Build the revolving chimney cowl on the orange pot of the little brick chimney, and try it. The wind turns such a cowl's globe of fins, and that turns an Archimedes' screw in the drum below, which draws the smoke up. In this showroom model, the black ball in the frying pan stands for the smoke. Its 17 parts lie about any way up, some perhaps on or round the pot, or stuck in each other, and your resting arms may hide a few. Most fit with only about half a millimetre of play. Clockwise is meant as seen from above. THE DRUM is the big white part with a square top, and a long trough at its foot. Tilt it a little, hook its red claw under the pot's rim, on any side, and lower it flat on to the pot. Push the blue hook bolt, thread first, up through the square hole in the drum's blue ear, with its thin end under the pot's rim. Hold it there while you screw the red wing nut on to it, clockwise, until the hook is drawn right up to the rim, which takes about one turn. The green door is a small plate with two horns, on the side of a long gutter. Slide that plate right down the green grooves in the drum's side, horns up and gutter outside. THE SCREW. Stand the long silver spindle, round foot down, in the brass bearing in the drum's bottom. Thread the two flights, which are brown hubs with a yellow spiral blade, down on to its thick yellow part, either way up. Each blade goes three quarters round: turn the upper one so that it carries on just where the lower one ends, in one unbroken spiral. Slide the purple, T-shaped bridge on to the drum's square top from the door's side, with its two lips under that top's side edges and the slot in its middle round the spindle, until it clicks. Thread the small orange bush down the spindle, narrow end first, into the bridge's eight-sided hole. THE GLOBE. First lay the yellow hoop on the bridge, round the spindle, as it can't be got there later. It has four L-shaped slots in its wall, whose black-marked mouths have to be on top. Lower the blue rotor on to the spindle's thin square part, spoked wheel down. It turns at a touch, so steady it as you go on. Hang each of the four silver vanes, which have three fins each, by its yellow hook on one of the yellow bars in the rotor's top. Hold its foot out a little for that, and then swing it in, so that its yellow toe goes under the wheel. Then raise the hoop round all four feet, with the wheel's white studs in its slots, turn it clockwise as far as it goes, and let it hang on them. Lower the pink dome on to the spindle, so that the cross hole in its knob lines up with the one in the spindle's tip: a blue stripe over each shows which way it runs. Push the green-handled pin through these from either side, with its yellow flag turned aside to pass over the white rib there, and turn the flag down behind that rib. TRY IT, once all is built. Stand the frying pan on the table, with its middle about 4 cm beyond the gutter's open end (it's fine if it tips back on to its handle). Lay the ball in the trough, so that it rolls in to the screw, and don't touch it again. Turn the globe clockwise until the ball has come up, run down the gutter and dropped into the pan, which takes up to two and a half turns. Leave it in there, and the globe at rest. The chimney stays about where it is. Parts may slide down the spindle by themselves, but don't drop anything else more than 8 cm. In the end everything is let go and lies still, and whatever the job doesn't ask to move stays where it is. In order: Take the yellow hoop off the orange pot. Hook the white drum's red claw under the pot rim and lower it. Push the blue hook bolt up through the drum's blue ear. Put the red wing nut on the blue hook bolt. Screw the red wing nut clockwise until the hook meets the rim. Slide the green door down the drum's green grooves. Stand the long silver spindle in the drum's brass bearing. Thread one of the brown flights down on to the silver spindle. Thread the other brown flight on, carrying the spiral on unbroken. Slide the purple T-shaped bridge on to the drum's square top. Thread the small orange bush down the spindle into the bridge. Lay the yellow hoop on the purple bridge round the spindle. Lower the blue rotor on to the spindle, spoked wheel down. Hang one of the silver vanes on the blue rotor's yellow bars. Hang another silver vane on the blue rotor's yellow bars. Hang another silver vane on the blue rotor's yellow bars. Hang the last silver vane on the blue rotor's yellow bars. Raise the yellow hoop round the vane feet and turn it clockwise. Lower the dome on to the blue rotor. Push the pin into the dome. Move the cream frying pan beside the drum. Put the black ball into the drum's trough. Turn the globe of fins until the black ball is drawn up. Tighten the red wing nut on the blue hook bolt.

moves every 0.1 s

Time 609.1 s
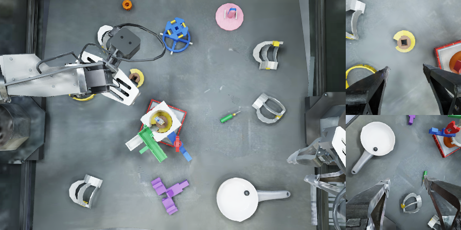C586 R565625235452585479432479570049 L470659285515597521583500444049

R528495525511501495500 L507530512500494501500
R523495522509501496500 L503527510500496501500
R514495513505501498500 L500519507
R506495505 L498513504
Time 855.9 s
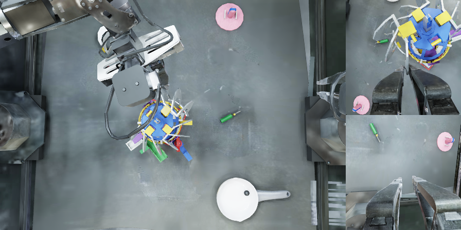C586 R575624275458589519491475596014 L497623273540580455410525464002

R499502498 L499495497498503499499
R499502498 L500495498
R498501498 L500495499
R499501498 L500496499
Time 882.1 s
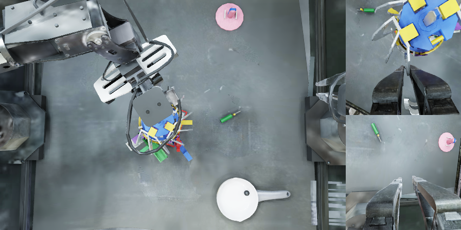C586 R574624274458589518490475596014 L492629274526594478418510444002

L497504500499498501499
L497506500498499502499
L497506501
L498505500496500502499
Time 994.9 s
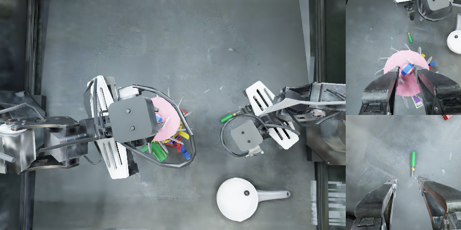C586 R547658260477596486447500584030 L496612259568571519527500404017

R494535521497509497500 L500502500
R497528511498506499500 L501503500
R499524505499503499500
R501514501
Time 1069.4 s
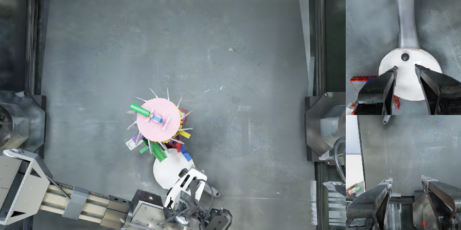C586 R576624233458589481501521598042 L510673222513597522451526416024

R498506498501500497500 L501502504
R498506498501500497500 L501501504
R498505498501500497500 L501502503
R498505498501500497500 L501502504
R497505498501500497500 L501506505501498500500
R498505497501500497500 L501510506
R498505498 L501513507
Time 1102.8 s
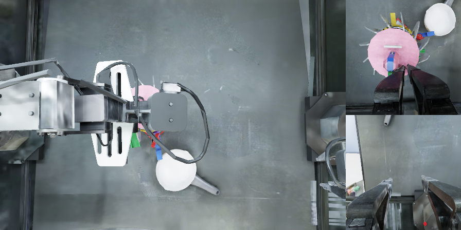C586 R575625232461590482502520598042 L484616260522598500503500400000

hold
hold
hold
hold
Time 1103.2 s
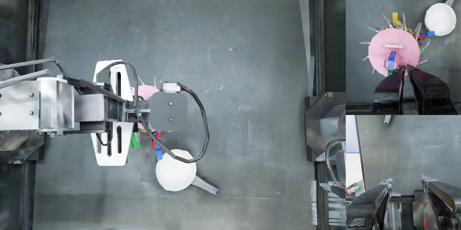C586 R575625232461590482502520598042 L484616260522598501503500400000

hold
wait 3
L499492498
L498484496
L495477498502500499500
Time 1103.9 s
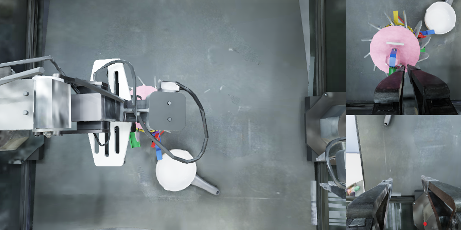C586 R575625232461590482502520598042 L483614260521598501503501400000

L492476500504500498500
L485480507508501496540
L479484513512502495540
L471492523518503494535
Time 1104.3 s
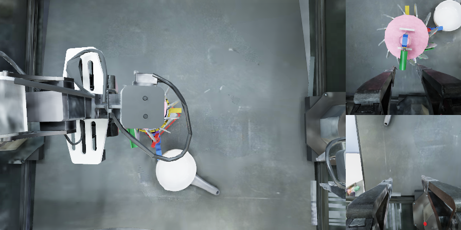C586 R575625232461590482502520598042 L478608264524596510504509400029

L466498531523504493515
L462502536527507492500
L461506537529510492500
L464508536531512492500
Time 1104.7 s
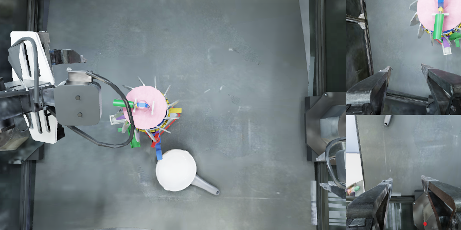C586 R575625232461590482502520598042 L462608279537584539499543410044

L467512534531514493500
L477514530531516495500
L485515527530517496500
L500518522529519498500
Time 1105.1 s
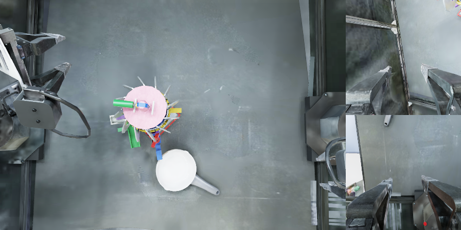C586 R575625232461590482502520598042 L454610289551565557491570429044

L510521518528520500500
L519527512525522503500
L525533505523525506500
L525543496518528510500
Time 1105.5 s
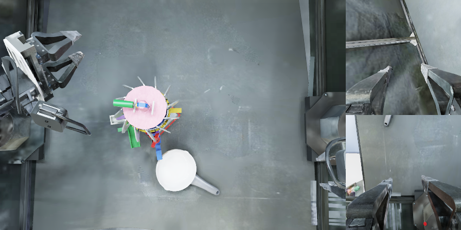C586 R575625232461590482502520598042 L458616294567544559477589460044

L522552489514529513500
L514559481508529515500
L506565475504529516500
L497566469499528516500
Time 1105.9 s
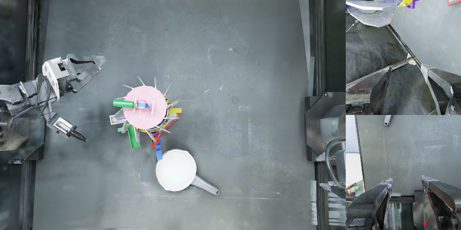C586 R575625232461590482502520598042 L464633289579547540454588487044

L490566466496526517500
L485560465494523516500
L481555466492520516500
L479546469491516514500
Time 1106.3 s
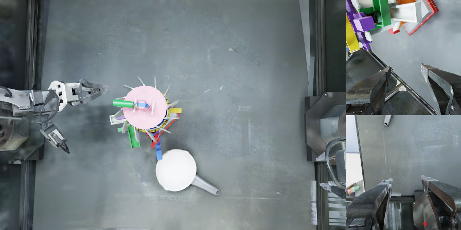C586 R575625232461590482502520598042 L459653276577562512437578503044

L479540471491514512500
L481532475491511510500
L482528479492508509500
L488519486494504507500
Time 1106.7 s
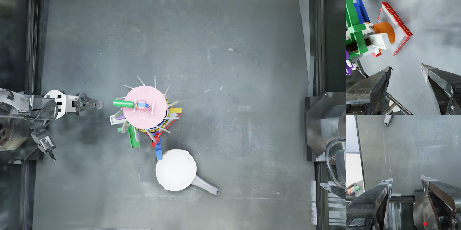C586 R575625232461590482502520598042 L454662269572569497431572508044

L493512493496501505500
L496509497496499503500
L497508498497499503500
L497508498497498503500
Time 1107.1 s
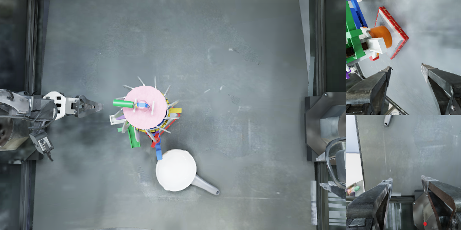C586 R575625232461590482502520598042 L453662268571570496430571509044

L498508498497498503500
L498509498496498503500
L498508498496498503500
L498507498497499503500
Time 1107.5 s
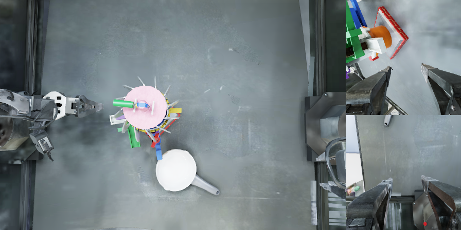C586 R575625232461590482502520598042 L453663268571570496430571508044

L498507498497499502500
L498507499497498503500
L498507499497498503500
L498507498497498503500
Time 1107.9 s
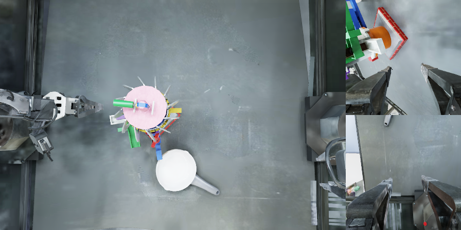C586 R575625232461590482502520598042 L452663268571570495430571508044

L499507498497498502500
L499507498497498502500
L498507498497498503500
L497508497497499503500
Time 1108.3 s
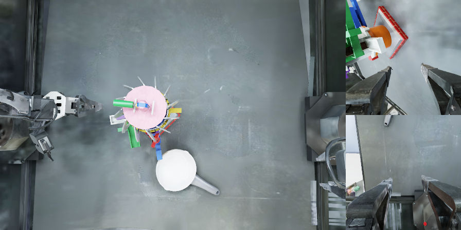C586 R575625232461590482502520598042 L453663268571570496430571508044

L498508498497499503500
L499507498497499502500
L498507497497499502500
L498507498497498503500
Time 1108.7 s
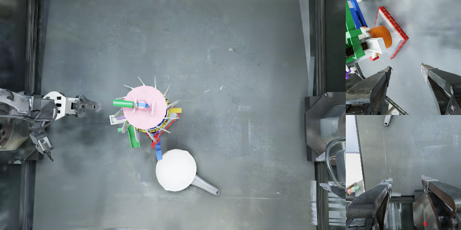C586 R575625232461590482502520598042 L453663268571570496430571508044

L498508498497498503500
L498507498497499503500
L498507498497499503500
L498507497497499503500
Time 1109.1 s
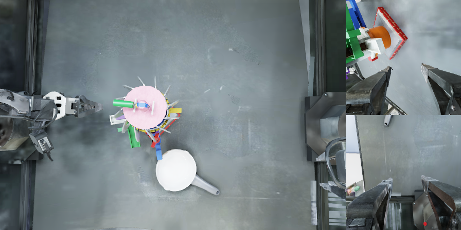C586 R575625232461590482502520598042 L452663268571571496430571508044

L498507498497498502500
L500506499497498502500
L499507498497498502500
L499507498497499503500
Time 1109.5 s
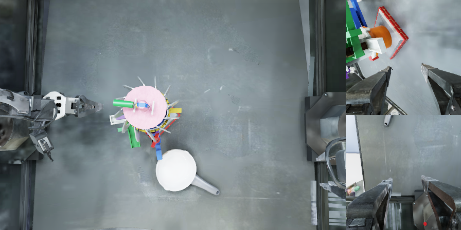C586 R575625232461590482502520598042 L453663268571570496430571508044

L498507498497499503500
L498507498497499503500
L498507498497498503500
L499507499497498503500
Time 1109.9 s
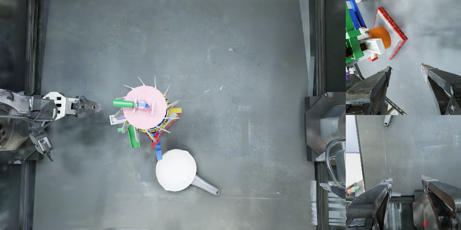C586 R575625232461590482502520598042 L452663268571571496430571508044

L499506499497498502500
L501507501491496503500
L502508504484494505500
L501509509478491506500
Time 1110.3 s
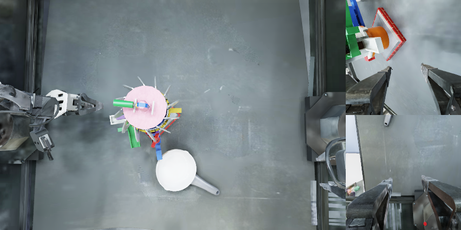C586 R575625232461590482502520598042 L452664268569572491428569499044

L501508510475491506500
L499507511472490505500
L498506512470489505500
L498504513468489504500
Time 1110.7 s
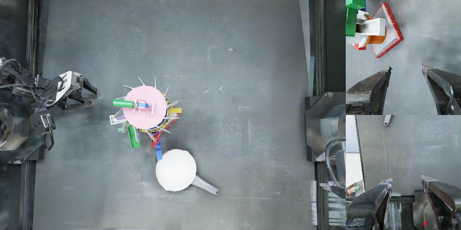C586 R575625232461590482502520598042 L451666273567570476426561470044

L499502513467489503500
L504502511467491503500
L509502510467492503500
L518506506468495503500
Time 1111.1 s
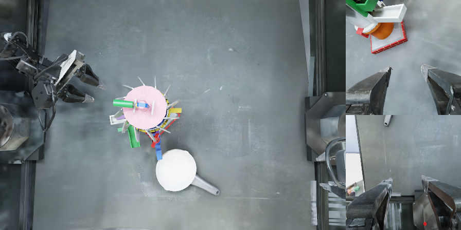C586 R575625232461590482502520598042 L452666277569561461429545445044

L526510504469497504500
L532515500472498505500
L534519496474499505500
L532521491478501505500
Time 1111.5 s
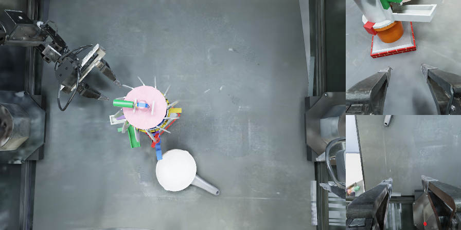C586 R575625232461590482502520598042 L462671278567548443429518432044

L529521490480501505500
L525520489484501505500
L521519488486501505500
L513512492491500504500
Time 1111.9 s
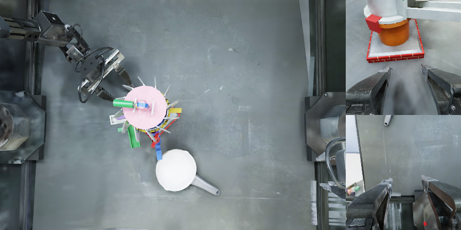C586 R575625232461590482502520598042 L470677276564541435428503431044

L507506494494500502500
L504503496497500501500
L503502496
L502502496
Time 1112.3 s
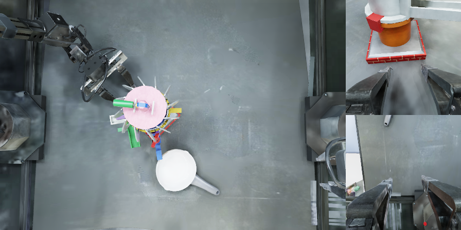C586 R575625232461590482502520598042 L471678276564540434428502431044

L502502496
L502503495
L502502496
L502503496
L502502496
L502502496
L502503495
L502503496
L502503496
L502502495
L502502495
L502503495
L502502495
L502502495
L501502495
L502502495
L502503495
L501502495
L502503495
L502503495
L503506492
L505509489497499502500
L506511487497500502500
L507511485
